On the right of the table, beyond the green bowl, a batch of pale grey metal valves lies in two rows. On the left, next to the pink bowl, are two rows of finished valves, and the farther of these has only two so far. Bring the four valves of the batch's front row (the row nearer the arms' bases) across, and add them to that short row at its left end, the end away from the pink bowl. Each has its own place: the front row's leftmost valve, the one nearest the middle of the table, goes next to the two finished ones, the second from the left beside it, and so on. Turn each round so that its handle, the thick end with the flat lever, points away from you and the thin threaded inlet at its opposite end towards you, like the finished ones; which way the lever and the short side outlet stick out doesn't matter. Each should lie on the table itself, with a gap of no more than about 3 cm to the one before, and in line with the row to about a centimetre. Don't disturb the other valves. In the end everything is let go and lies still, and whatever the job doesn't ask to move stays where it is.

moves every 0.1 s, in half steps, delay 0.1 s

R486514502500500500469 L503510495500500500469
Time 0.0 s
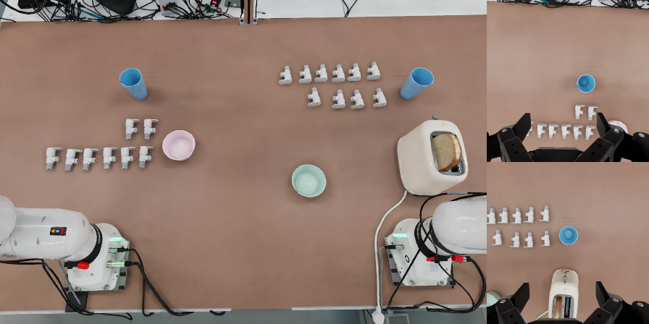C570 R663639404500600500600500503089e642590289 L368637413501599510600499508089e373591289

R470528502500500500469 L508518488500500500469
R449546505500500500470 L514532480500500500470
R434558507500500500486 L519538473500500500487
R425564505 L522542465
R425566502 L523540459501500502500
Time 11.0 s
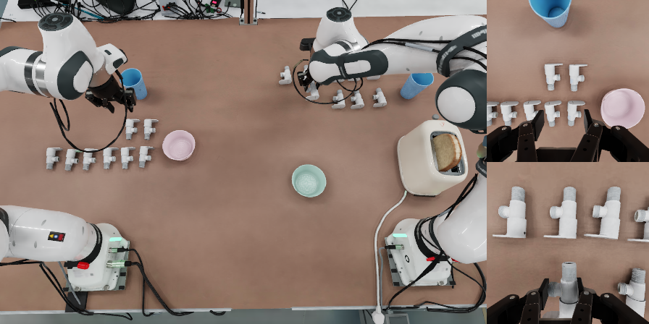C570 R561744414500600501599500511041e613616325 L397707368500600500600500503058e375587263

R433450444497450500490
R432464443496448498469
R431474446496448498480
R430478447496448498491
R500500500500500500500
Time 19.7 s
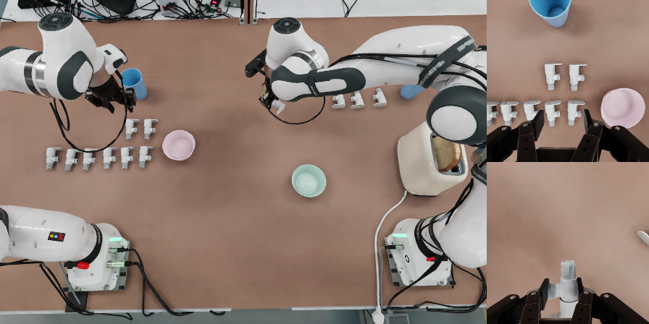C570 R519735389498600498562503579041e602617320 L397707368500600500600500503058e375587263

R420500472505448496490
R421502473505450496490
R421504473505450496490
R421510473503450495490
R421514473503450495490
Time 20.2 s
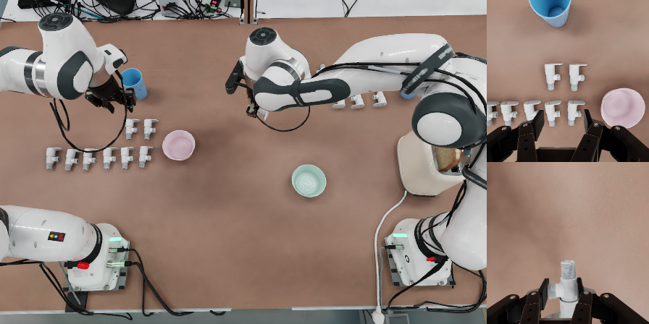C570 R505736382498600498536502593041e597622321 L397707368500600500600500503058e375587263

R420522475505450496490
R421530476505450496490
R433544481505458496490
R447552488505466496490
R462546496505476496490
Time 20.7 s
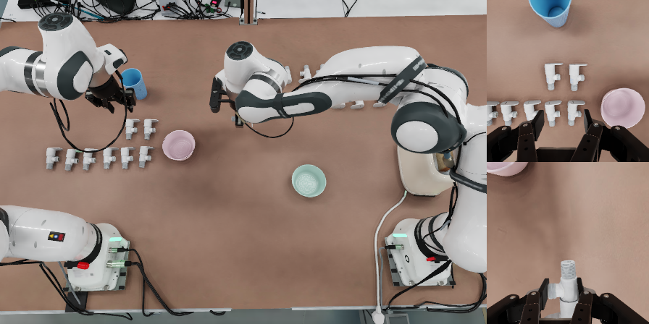C570 R492741375499600498505502600041e590630322 L397707368500600500600500503058e375587263

R477542504503486497490
R484534509503492497490
R491522511506496498490
R491518511506498498490
R491516508507498499490
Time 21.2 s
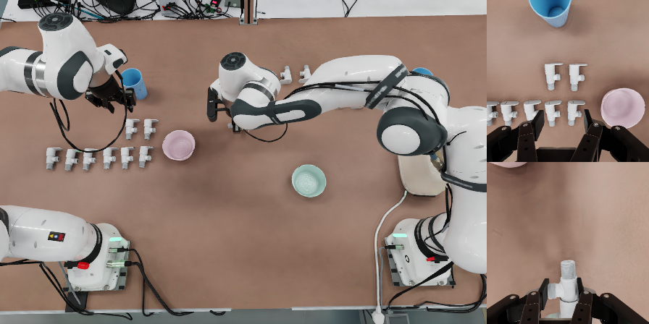C570 R489750374500600497498503600041e586637323 L397707368500600500600500503058e375587263

R491514508507498499490
R491514508507498499490
R491516508506498498490
R491512508506498498490
R491510511507498499490
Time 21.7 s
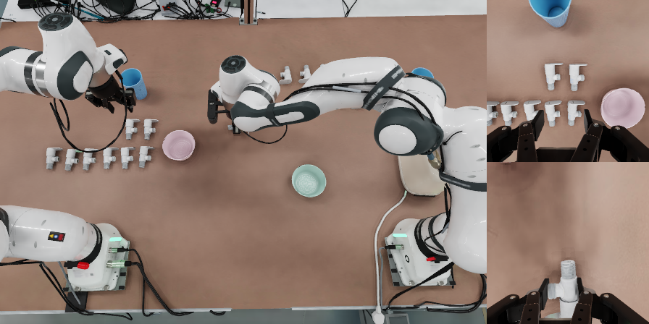C570 R489753374500600496498504600041e586639324 L397707368500600500600500503058e375587263

R491508511507498499490
R492506509509498498490
R492504509509498498490
R492502509509498498490
R492500509507500499490
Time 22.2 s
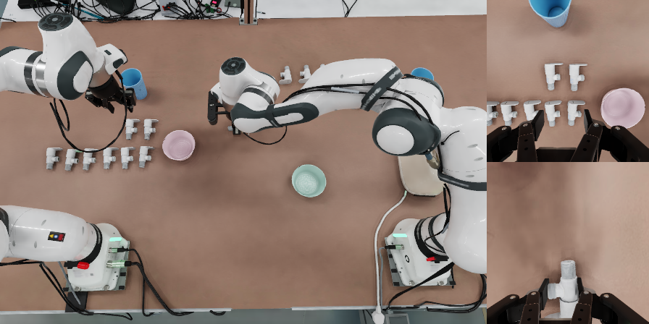C570 R489755374499600497498503600041e585640324 L397707368500600500600500503058e375587263

R494500511507500499490
R494500511507500499490
R494500508506500498490
R495500504
hold
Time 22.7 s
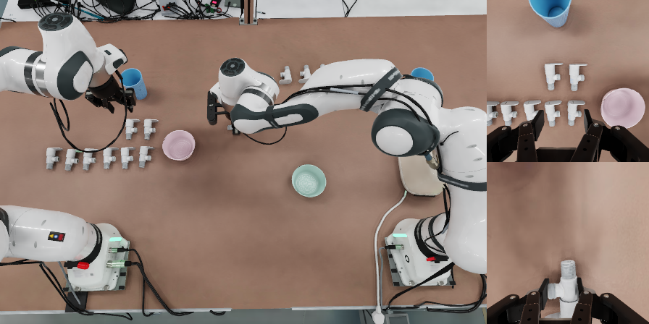C570 R488755375499600499496501600041e585640324 L397707368500600500600500503058e375587263

hold
hold
R504498502
R506498500
R504498499
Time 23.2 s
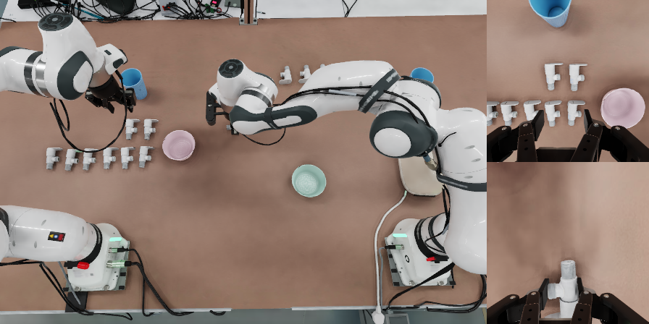C570 R487755376500600500497500600041e584640323 L397707368500600500600500503058e375587263

R503500497
hold
hold
hold
hold
R500498500500500500514
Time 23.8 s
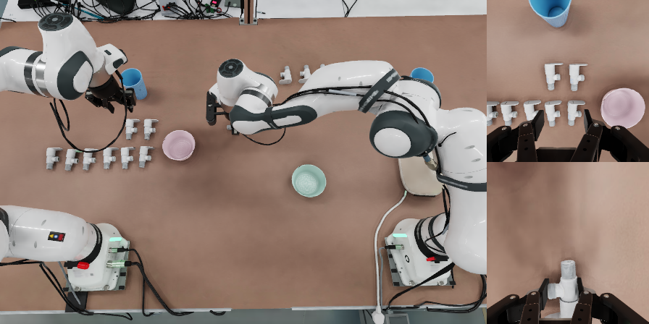C570 R488755375500600500497500600041e584640323 L397707368500600500600500503058e375587263

R499498498500500500510
R499498498500500500510
R500500497500500500506
hold
R502502496
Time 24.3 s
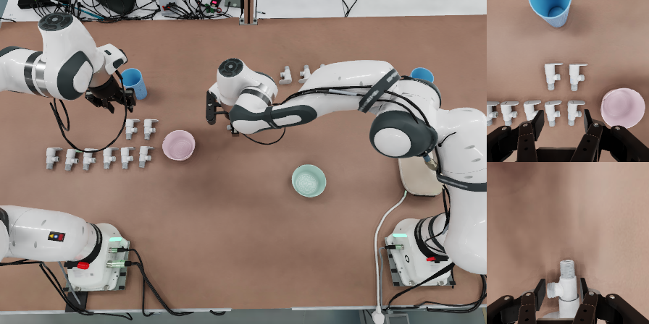C570 R488755376500600500497500600051e584640323 L397707368500600500600500503058e375587263

R502502496
R502502496
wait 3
R502482499 L515504502500508500500
R502462499 L532508504500516500500
R510434502 L555512505500524500500
R518410505 L573518508500530500500
R540406513500508500507 L584522514499534498500
R563412514498516501507 L589528520499536498500
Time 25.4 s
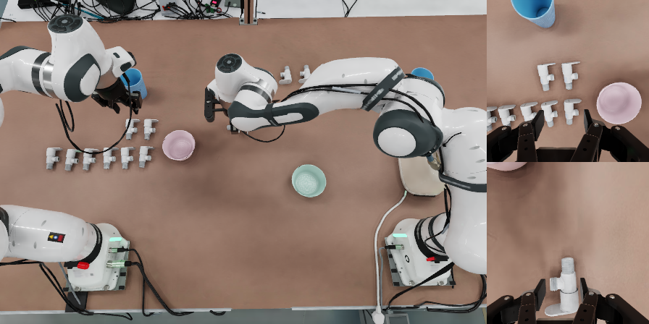C570 R487748376501600501497499600051e586637323 L403708367499600501600501492058e376587263

R585432516496526501507 L590530525499536498500
R600450514496534501500 L593530528497536497500
R604464510494540502500 L593530530497538497500
R604472510495542504500 L593530530497538497500
R603478511495542504500 L596530531496536498500
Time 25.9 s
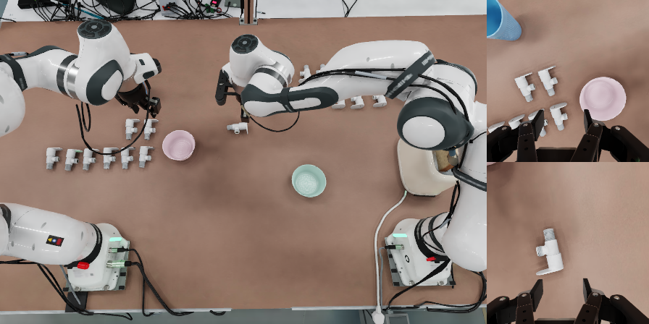C570 R501737382502600502515498599058e594626322 L417711367499600501595501470058e378587269

R603482514497544505500 L594532529497536500500
R602484517497544505500 L597532529497536500500
R602486517500544506500 L597532529497536497500
R602486517500544506500 L599532528497536497500
R599486517500544506500 L597534527497536497500
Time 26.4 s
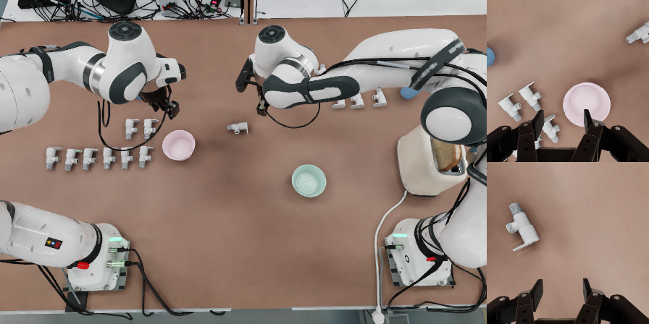C570 R520736388503600501543498590058e603617321 L433714369499600501585501448058e382589278

R599486517498544507500 L597534527497536497500
R598484518498544507500 L599534525496536498500
R599484520500544506500 L599534525496536498500
R598484521500546506500 L600536527496536498500
R596486519501546507500 L600536524496536498500
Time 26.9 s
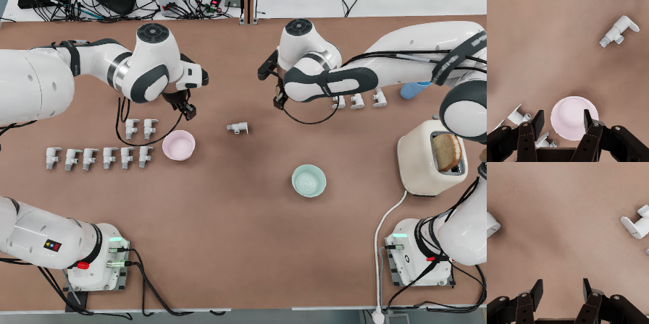C570 R538736394503600500565498576058e609612319 L447717370499600501572502430058e387591286

R595486521501546507500 L600538524496536498500
R595484521501544507500 L599538522496536498500
R595484521501544507500 L599540522496536498500
R593484522501546507500 L598544521496536498500
R593484522501546507500 L596546519496536498500
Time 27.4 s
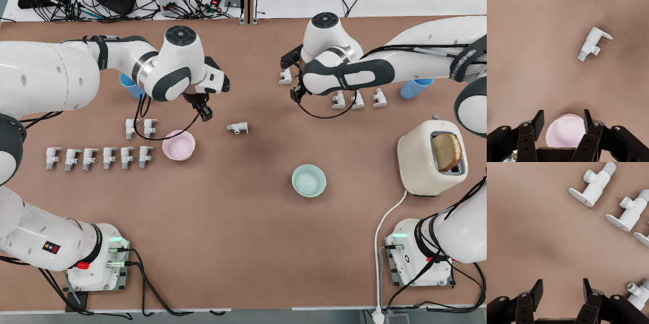C570 R554737399503600499581498558058e614608318 L460720372499600502556502417058e392594293

R592486523501546507500 L595552518496536498500
R592486523501546507500 L595554518496536498500
R590488525504546507500 L594560516494536500500
R590490525504544507500 L592566518493536498500
R589496523504544507500 L587574517493536498500
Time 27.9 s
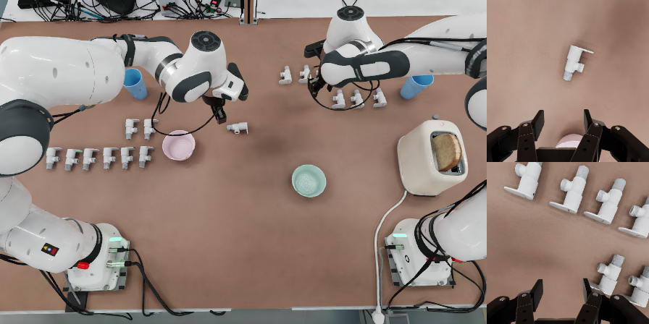C570 R573737405503600499595497532058e619606318 L475726374499600502533502406058e398600303

R585500521504544507500 L578576517494534500500
R561498516504534507500 L562564513496524498500
R549502513502530509500 L553562512496522498500
R539504511502526509500 L546558510497520497500
R536508511504526507500 L540556510497518497500
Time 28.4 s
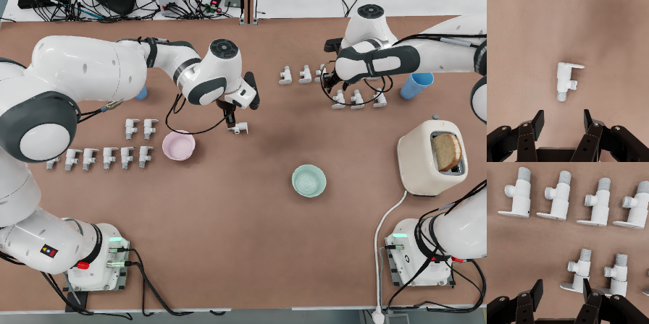C570 R585739408503600499599497514058e622606318 L482734375499600501518501402058e403606309

R533510514504522507500 L538554507497516497500
R523508512504518507500 L535548507497512497500
R515510511504516507500 L532546506497510497500
R509512511504514507500 L529544506497510497500
R509516511501514507500 L527544506497510497500
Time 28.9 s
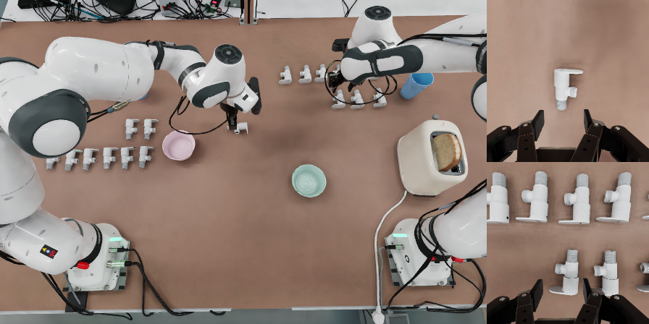C570 R590742409503600499600497504058e623606319 L484739375499600501509501400058e405609312

R509516511501514507500 L525544505497510497500
R508512512504512507500 L525540505497508497500
R505512514504512507500 L525540505496508498500
R503512513504512507500 L525540505496508498500
R502508511504510507500 L525536505497506497500
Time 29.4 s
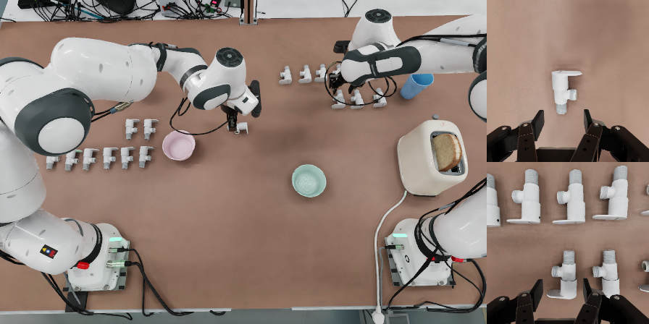C570 R591744409503600499600497500058e623607320 L485741375499600501505501400058e406610314

R502504511504508507500 L524534503
R501500510502508506500 L524530503
R501498510502506506500 L521528503
R501498510502506506500 L521526503
R501498510502506506500 L521526503
